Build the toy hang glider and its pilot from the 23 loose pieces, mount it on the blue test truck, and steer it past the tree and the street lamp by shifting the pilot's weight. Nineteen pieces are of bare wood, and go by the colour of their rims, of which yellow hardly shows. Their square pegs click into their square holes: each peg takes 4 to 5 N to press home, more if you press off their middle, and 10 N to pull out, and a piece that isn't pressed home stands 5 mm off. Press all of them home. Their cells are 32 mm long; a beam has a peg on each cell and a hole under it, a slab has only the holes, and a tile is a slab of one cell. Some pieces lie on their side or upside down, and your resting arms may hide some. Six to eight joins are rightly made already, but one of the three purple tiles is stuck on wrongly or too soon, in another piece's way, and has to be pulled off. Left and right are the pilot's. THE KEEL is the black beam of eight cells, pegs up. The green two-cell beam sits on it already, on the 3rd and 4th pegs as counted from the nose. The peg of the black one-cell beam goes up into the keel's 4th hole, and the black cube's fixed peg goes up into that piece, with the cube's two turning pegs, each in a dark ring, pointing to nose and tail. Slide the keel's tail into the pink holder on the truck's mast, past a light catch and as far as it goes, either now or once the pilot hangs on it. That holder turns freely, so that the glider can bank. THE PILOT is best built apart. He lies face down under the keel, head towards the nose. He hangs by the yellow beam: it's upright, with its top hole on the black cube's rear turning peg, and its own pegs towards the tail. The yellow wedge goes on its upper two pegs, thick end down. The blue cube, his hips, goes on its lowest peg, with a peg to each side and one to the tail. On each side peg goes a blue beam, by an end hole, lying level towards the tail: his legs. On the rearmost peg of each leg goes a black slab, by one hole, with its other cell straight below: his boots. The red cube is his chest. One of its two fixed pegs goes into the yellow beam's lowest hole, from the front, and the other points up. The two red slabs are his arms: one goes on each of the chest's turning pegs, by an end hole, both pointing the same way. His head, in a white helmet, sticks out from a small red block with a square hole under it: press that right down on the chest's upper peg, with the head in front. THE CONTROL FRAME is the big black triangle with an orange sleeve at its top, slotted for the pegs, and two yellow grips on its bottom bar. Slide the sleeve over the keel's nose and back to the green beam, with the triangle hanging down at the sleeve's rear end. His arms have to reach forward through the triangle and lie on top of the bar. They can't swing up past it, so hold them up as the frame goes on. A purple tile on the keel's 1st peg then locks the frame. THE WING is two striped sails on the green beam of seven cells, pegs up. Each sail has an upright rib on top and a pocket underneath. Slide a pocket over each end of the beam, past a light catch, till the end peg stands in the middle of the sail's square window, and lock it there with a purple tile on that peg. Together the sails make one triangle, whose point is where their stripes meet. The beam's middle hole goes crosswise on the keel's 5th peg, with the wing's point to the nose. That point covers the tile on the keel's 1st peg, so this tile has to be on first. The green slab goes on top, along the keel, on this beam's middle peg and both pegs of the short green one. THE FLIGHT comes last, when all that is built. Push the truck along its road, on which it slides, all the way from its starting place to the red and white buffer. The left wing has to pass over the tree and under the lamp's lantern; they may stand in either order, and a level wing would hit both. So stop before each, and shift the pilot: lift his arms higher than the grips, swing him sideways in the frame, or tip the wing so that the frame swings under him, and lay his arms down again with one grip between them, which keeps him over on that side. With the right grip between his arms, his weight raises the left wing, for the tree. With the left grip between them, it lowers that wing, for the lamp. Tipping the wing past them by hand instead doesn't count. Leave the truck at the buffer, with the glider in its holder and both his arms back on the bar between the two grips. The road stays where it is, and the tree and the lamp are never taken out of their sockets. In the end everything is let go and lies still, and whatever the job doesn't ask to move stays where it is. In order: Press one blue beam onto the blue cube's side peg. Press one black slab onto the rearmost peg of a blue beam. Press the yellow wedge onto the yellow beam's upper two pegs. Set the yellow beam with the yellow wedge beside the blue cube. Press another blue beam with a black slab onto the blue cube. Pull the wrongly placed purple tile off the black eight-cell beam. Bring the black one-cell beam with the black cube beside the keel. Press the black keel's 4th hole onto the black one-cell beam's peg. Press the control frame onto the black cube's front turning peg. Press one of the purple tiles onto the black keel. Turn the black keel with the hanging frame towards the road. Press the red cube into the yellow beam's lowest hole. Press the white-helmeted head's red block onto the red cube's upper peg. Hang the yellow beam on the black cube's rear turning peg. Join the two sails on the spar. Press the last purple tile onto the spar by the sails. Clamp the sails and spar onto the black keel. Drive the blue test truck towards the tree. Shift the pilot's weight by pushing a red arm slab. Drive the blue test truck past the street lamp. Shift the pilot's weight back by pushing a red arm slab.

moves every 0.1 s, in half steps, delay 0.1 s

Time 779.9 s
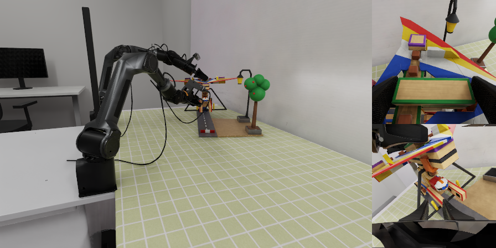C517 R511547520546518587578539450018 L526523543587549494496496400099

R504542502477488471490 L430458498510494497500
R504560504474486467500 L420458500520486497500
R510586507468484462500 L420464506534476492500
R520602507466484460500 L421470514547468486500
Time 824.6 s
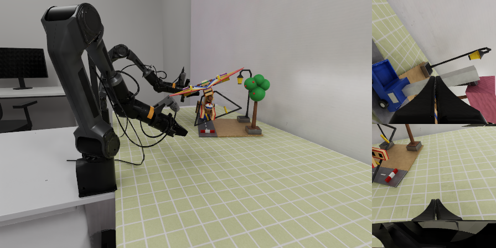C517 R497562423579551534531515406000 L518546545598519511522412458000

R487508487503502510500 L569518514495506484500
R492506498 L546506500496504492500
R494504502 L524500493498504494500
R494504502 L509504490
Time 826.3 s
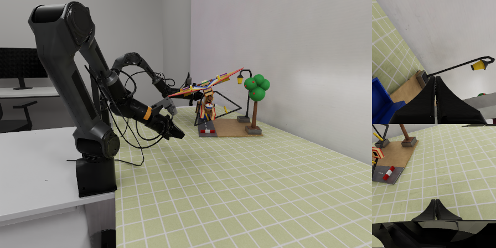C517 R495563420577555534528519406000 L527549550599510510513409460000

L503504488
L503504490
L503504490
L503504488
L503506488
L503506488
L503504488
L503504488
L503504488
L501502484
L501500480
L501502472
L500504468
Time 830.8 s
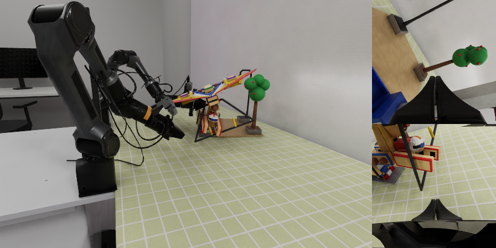C517 R495563420577555534528519406000 L526551494599511508513409461000

L498500462502510500500
L498500462502510500500
L498500462502510500500
L498500462502510500500
L498500462502510500500
L498500462502510500500
L498500464502510500500
L498500466502510500500
R504500500496494494500 L498500508502504500500
R510500501493490486500 L495500550500500500500
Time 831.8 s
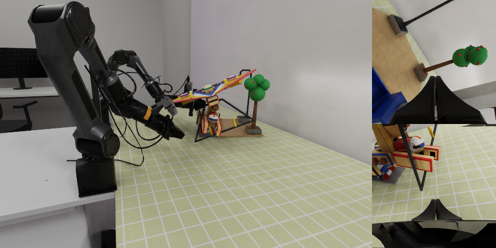C517 R495563420577554534528519406000 L526551494599511508513409460000

R514502501489484481500 L465502552510502509540
R516502499489482479500 L433502549517502517540
R518502499489480477500 L411506553531504530538
R518504501489478477500 L405512557540506538518
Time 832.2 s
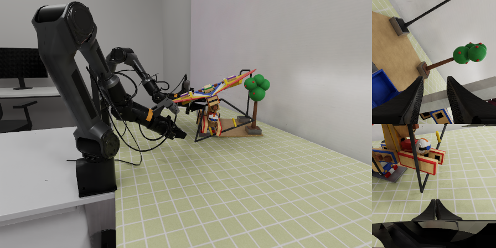C517 R497563420578549539539511408000 L520550496599515504515412454038

R518504503493478480500 L397516563550510547506
R520504505495478484500 L391520564554514549500
R518504507501478488500 L382522566557518551500
R518504509502478492500 L378524566557522551500
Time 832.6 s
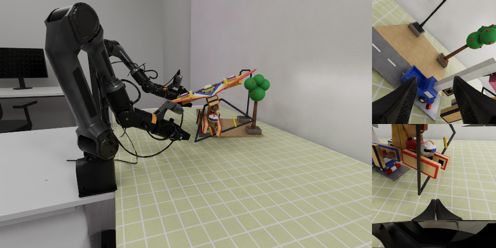C517 R501564420578543546550501413000 L504549503593536502527432432050

R516504509506478498500 L376524566558524549500
R516504509510480501500 L375526564556526549500
R516504509512480505500 L381526560552526547500
R515502511516478507500 L385524556548526545500
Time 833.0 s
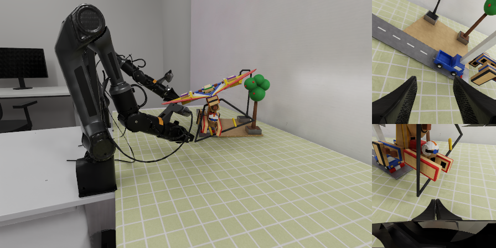C517 R504566420573542555559502419000 L486550511582557502527465410050

R517500513516478509500 L395522553540522540500
R515500515516476509500 L403522547534520536500
R515500515515476511500 L418520540526516531500
R515500515515476511500 L428520534521512527500
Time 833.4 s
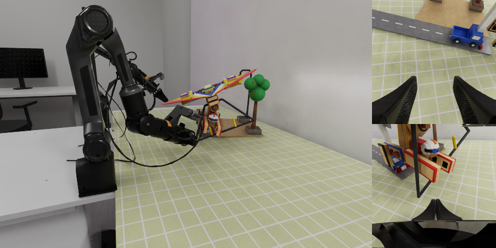C517 R506567421564541565568510427000 L471551517570571506516493402050

R519504521513478511500 L451518525511506519500
R525508527512480509500 L469514518505500510500
R519506523508488504500 L481514513500496506500
R511500513508494502500 L485512511498492504500
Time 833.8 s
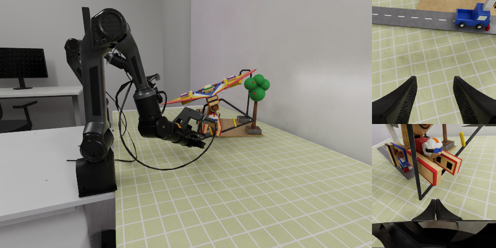C517 R509568424553541574575517437000 L465551520565576507509502400050

R506496506506500502500 L485512511496492504500
R504496504 L487512511496492504500
R506496504 L488512509496494504500
R504496504 L488512509496492502500
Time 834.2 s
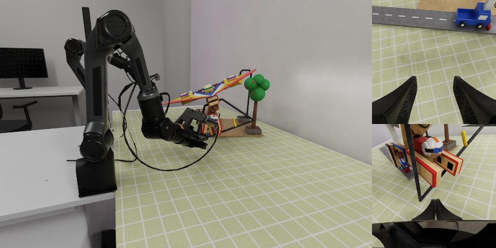C517 R510569424552541575576519438000 L465551520565576508509502400050

R504496504 L488512509496492502500
R504496504 L488512509496492502500
R504496504 L489510511496492502500
R504496504 L489510511496492502500
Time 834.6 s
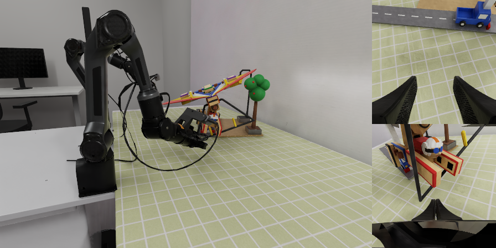C517 R510569424552541575576519438000 L465552520564576508509502400050

R504496502 L489510509498494502500
R504496502 L491510510496492502500
R504498500 L491510512496492502500
L489510511496492502500
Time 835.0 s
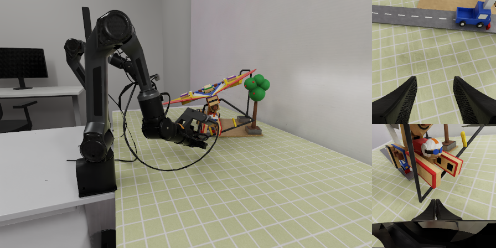C517 R510569425552540576576520438000 L465552520564576508509502400050

L489510509498494502500
L491510510498494502500
L491510510496494502500
L489510511496492502500
L489510511496492502500
L489510511496492502500
L489510511496492502500
L491510512496492502500
L489510511496492502500
L489510511496492502500
L489510511496492502500
R506502508500500498500 L489510511496492502500
R509504514 L491510512496492502500
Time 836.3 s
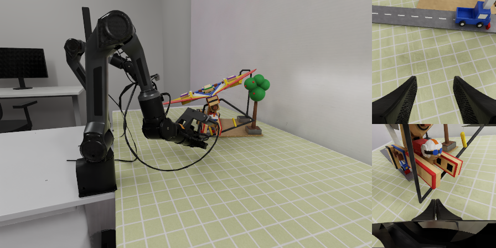C517 R510569425552540576576520438000 L465552520564576508509502400050

R515508523 L492508508498494502500
R519510527 L496506504
R519510527 L496504504
R517510523 L498504504
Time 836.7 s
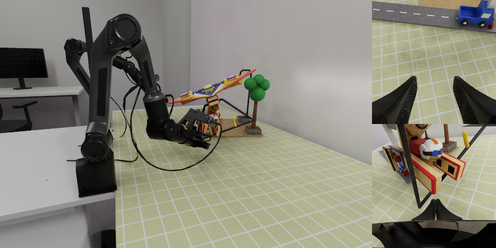C517 R513570428552539576575521438000 L464552521564577508511501401050

R511500513 L498504502
R506490502 L498504502
R504480496 L498504504
R502472492 L498502504
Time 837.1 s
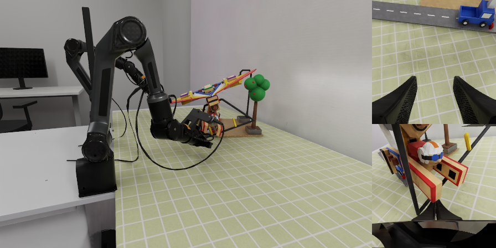C517 R515569430553539576575520437000 L464552521564577508512501401050

R501466490 L498504502
R503464486 L498504502
R503462484 L498504504
R505460484 L498504504
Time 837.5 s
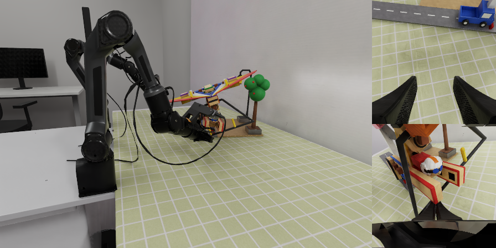C517 R516564429552538576575521438000 L464552521564577508512501401050

R503462488 L498504502
R500466492 L498504502
R498472494 L498504504
R496476496 L498504504
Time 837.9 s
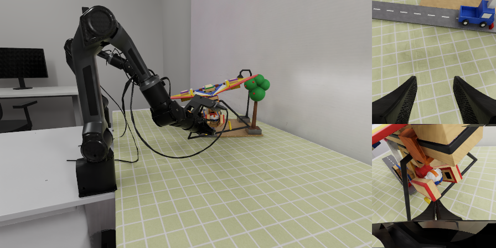C517 R516558429552538577576521438000 L464552521564577508512501401050

R498486496 L498504502
R500494496 L498504502
R500498496 L498504504
L498504504
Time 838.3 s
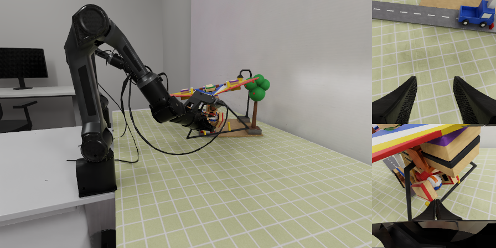C517 R516555428552539576575521438000 L464552521564577508512501401050

L496504504
L498504502
L498504502
L498502502
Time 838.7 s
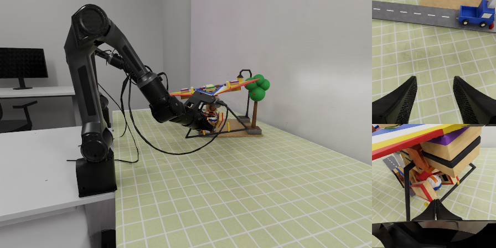C517 R516555428552539576576521438000 L464552521564577508512501401050

L498502504
L498504504
L498502502
L498502502
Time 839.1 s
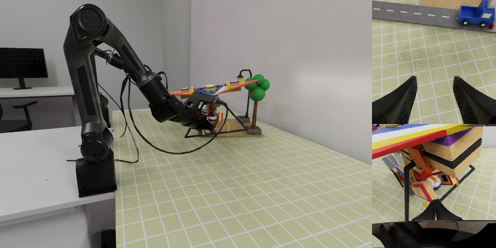C517 R516555428552539576576519438000 L464552521564577508512501401050

L498504502
L498502504
L498502504
L498504502
L498504502
L498502502
L498502504
L498504504
L498504502
L498502502
L498502502
L498504504
L498502504
R504500500 L498502502
R508500500 L498504502
R512500499 L498504502
R514502499 L498502504
R514506499 L498502504
R512508501 L498502502
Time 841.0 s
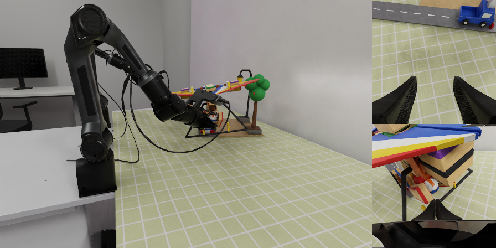C517 R518554428553539576576518438000 L464552521564577508512501401050

R508508502 L498504502
R502508502 L498504502
R500508502 L498502502
R498508502 L498502504
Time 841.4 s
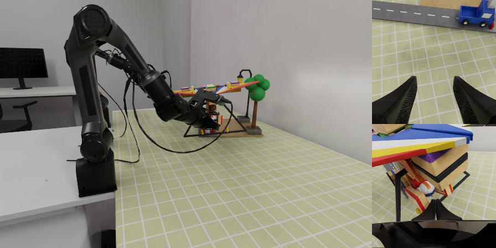C517 R520554428553539575576518437000 L464552521564577508512501401050

R498508502 L498504504
R498508502 L498502504
R498508502 L498502502
R498508502 L498504502
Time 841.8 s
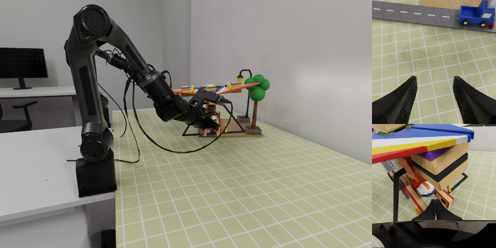C517 R520554428553539575576518437000 L464552521564577508512501401050

R498506502 L498502502
L498502502
L498504504
L498502504
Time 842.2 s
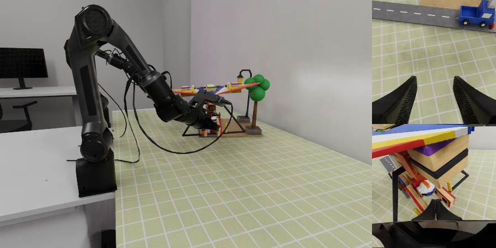C517 R520555428552539576576519438000 L464552521564577508512501401050

L498502502
L498504502
L498502502
L498502502
L498502504
L498504504
L498502502
L498502502
L498504502
L498502504
L498502504
L498504502
L498504502
R487500477 L498502502
R474500455 L498502502
R467498438490508493540 L498504504
R465494434483514487540 L498502504
R471488440471524478539 L498502502
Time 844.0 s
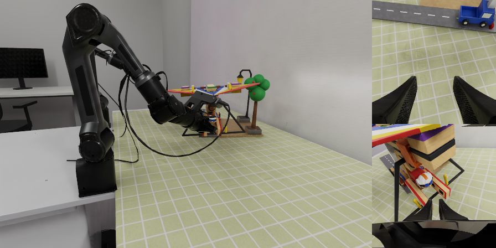C517 R516555421554540574575517436021 L464552521564577508512501401050

R479488443463532474519 L498502502
R481486441459538478506 L498504502
R481484439463540484500 L498502502
R481486439470538496500 L498504504
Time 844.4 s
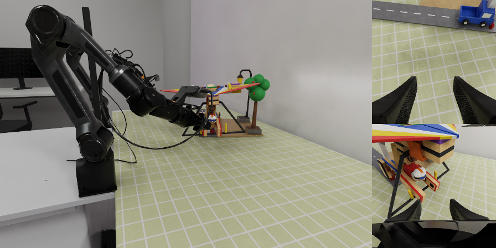C517 R512551413570543557566494425050 L464552521564577508512501401050

R481490441476536505500 L498502504
R481494447483532513500 L498502504
R482492453487528515500 L498504502
R484490457491526520500 L498504502
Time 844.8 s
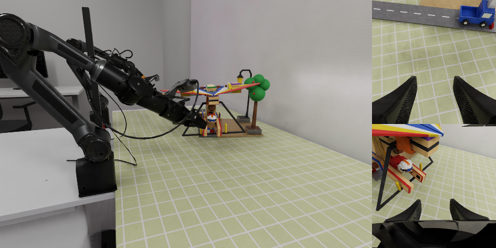C517 R509549405577551538552484416050 L464552521564577508512501401050

R482488461495524522500 L498502502
R480490463497522528500 L498502502
R478492467500520532500 L498502502
R475494471502520534500 L498502504
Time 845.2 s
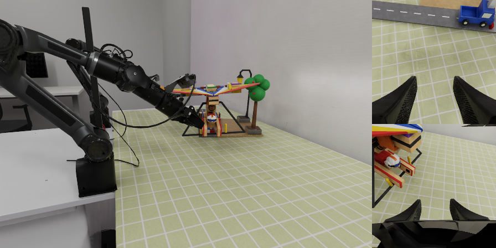C517 R506547400575561526542487410050 L464552521564577508512501401050

R473494473504518534500 L498502504
R475494477506516532500 L498504502
R475492483506512530500 L498502502
R480496491505508522500 L498502502
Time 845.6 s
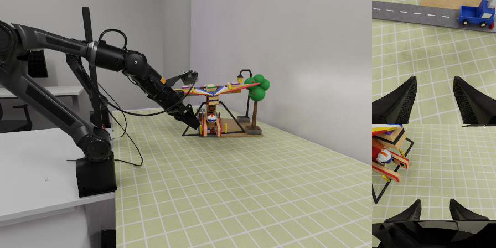C517 R503546395566573520534496406050 L464552521564577508512501401050

R488500497503504512500 L498502502
R492502498502500506500 L498502502
R496500500 L498502504
R496500500 L498504504
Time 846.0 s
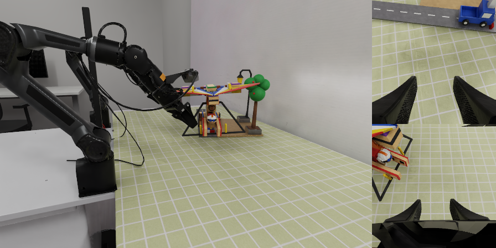C517 R502545395562576520532499405050 L464552521564577508512501401050

R496500500 L498504502
R496500500 L498502502
R496500500 L498502502
R496500500 L498502504
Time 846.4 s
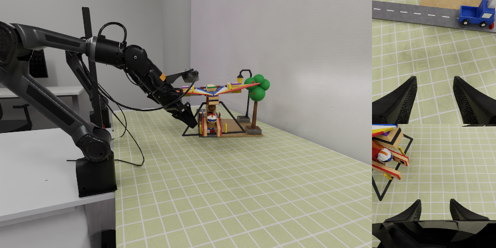C517 R502545395562576521533499405050 L464552521564577508512501401050

R496500500 L498502504
R496500500 L498502502
L498504502
L498502502
L498502502
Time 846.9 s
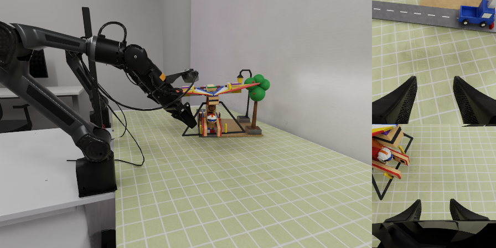C517 R501545395561576521532500405050 L464552521564577508512501401050

L498502502
L498504504
L498504504
L498502502
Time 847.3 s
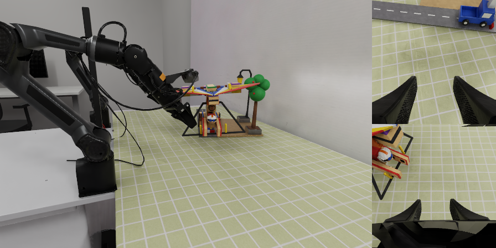C517 R501545395561576521532500405050 L464552521564577508512501401050

L498502502
L498502502
L498502502
L498502502
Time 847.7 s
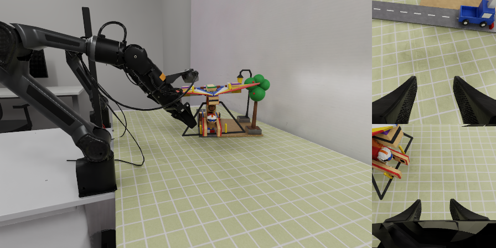C517 R501545395561576521532500405050 L464552521564577508512501401050

L498502504
L498502504
L498504504
L498504502
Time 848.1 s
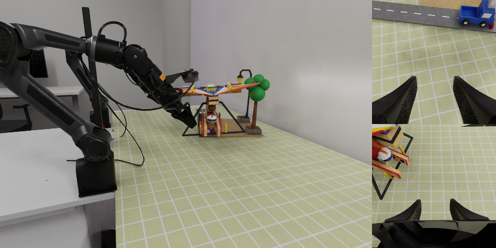C517 R501545395561576521532500405050 L464552521564577508512501401050

L498504502
L498502502
L498502502
L498502502
L498502502
L498502502
L498504502
L498502504
L498502504
done
